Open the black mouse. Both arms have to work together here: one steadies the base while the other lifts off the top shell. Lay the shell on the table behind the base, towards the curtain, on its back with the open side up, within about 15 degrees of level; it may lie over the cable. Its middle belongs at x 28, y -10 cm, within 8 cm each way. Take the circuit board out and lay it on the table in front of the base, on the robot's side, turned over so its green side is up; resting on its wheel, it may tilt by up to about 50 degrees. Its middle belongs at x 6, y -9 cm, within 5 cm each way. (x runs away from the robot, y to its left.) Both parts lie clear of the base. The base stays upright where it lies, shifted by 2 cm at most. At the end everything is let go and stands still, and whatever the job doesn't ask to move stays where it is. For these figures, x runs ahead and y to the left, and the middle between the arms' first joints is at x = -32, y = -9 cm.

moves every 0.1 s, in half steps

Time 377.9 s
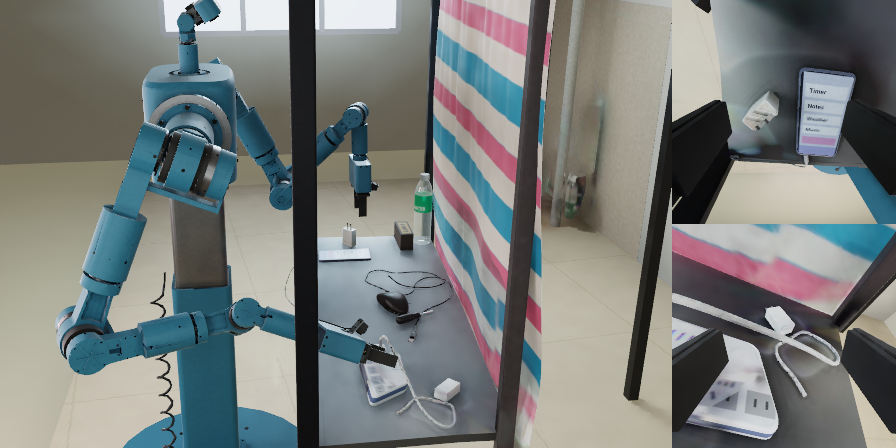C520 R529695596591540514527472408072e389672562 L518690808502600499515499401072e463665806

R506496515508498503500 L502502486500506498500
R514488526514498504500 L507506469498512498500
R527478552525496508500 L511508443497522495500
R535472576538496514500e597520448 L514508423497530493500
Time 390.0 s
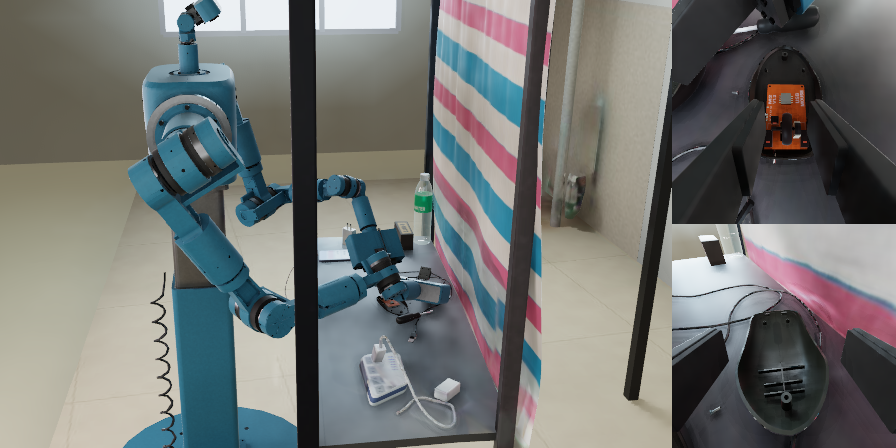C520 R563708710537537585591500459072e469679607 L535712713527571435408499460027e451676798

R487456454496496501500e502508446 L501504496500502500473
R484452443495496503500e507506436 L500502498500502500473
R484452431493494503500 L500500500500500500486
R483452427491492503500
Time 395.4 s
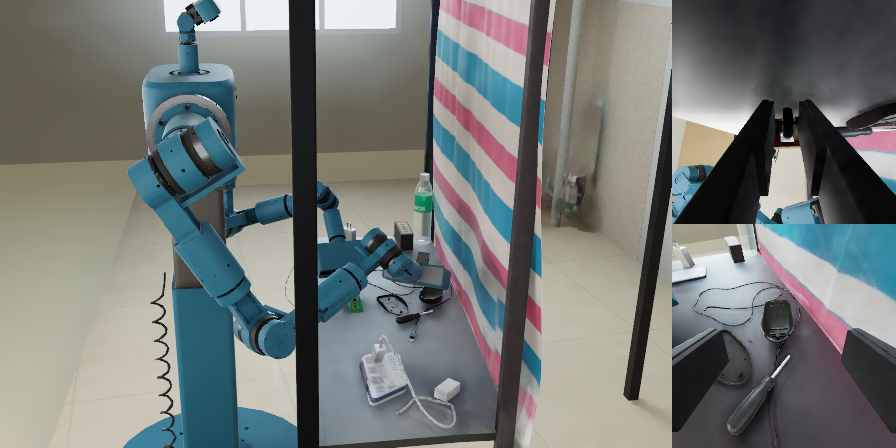C520 R557690684529547583594501467072e471679588 L511717710521561424596500527013e423687776

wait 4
L499500504
L499500506
L496500512e502502539
L495500518e501502549
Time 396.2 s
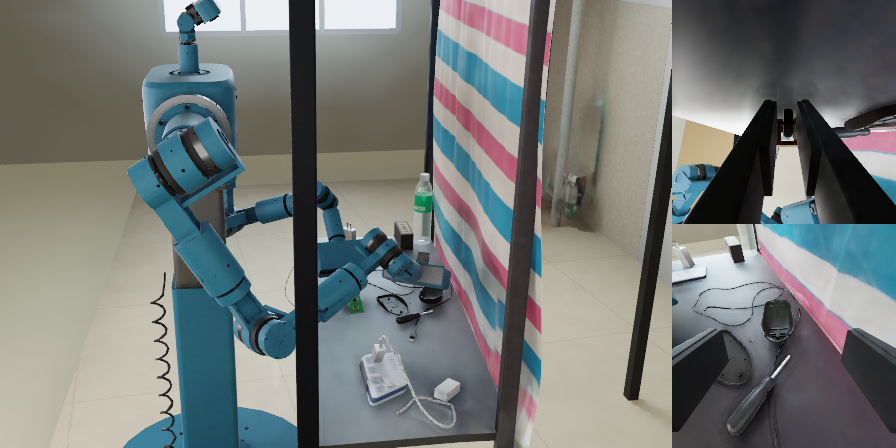C520 R557690684529547583594501467072e471679588 L510717712521561424596501527012e422687780

L492500527
L491494531
L490476541502500500540
L487458549502500500540
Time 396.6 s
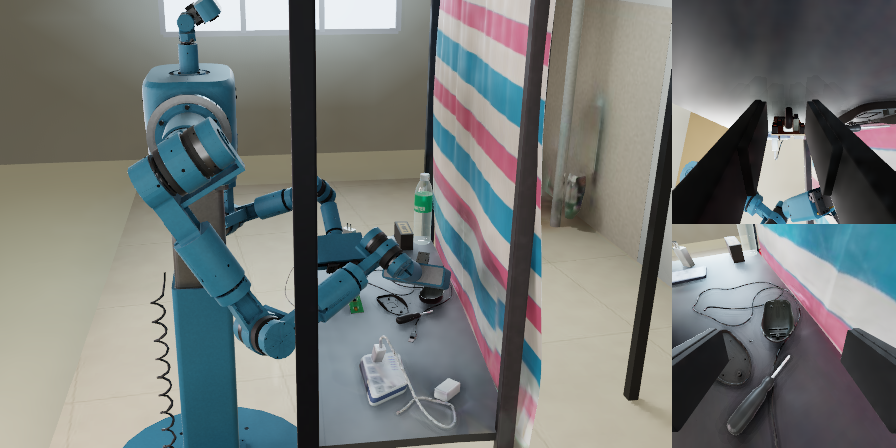C520 R557690684529547583594501467072e471679588 L508713719520562424596501526032e422687786

L487448549500500500540
L489442547500500500533
L493456533500500498517
L497470522
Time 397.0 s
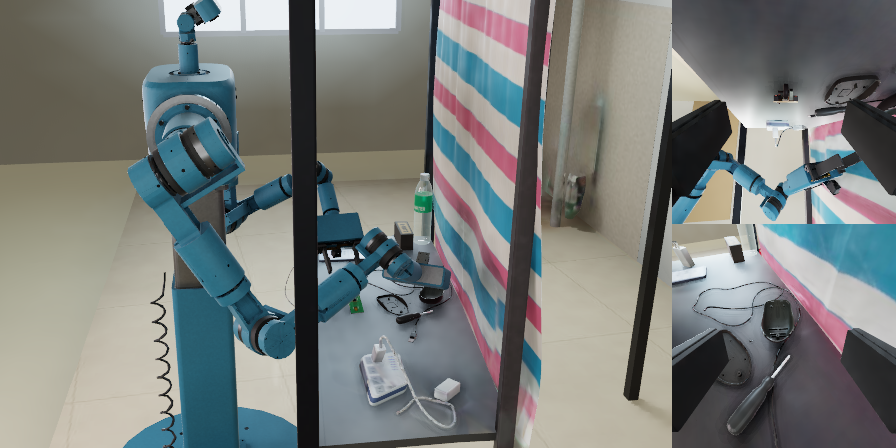C520 R557690684529547583594501467072e471679588 L506703727521561424596500526072e423687792

L499486510
L499498504
hold
hold
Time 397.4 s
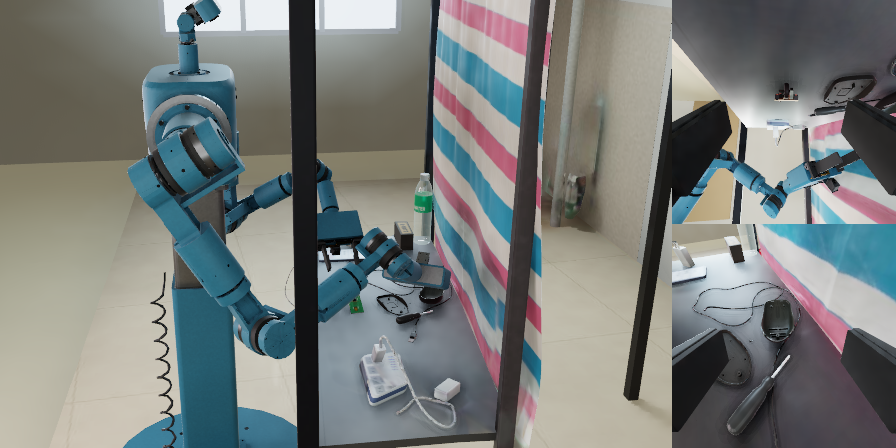C520 R557690684529547583594501467072e471679588 L506702728521562424596500526072e423687793

hold
hold
hold
hold
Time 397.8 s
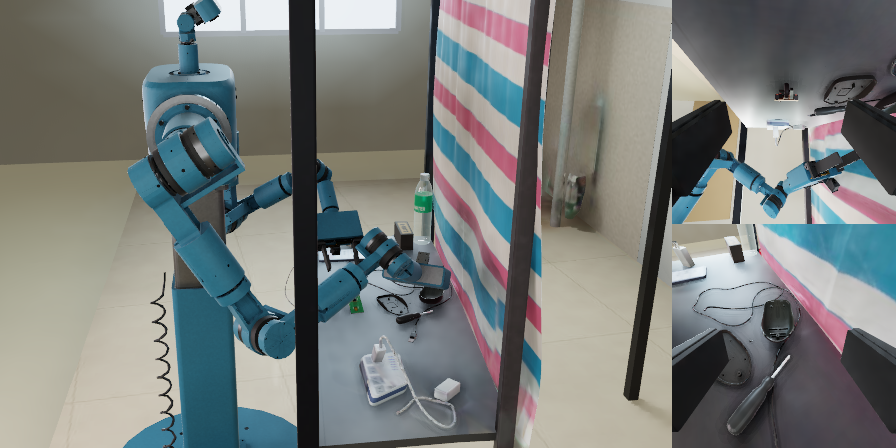C520 R557690684529547583594501467072e471679588 L506702728521562424596500526072e423687793

hold
hold
hold
hold
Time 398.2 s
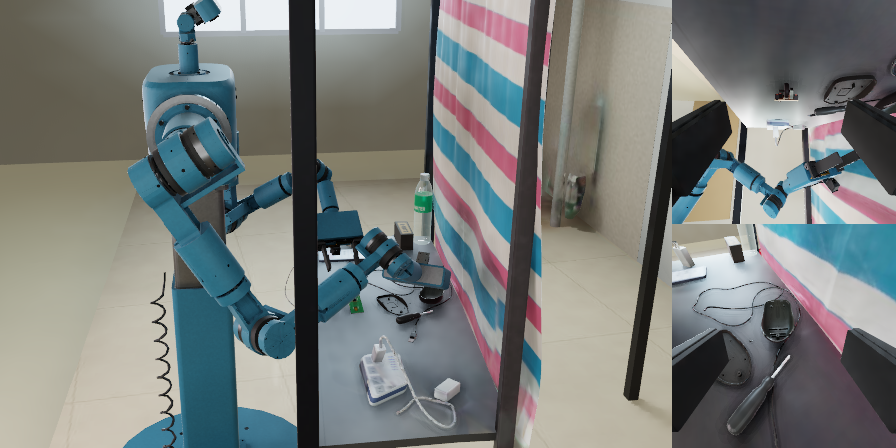C520 R557690684529547583594501467072e471679588 L506702728521562424596500526072e423687793

hold
hold
hold
hold
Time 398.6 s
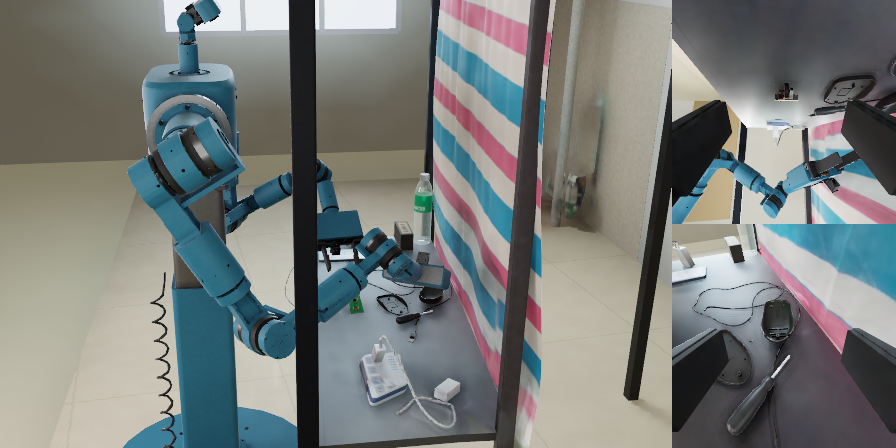C520 R557690684529547583594501467072e471679588 L506702728521562424596500526072e423687793

done
